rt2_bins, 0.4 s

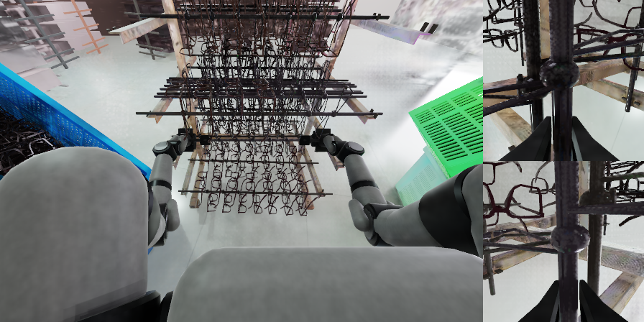R 707 -286 461, 78 14 -61, 62 0 79, 13. L 708 285 460, 78 -14 -61, -62 0 -78, 13. Base. Camera 66 60 974, 70 0 -72, 0 -100 0

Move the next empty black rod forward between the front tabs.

0 120 128 151 126 125 127 234 118 128 148 128 126 129 233 128 128 128
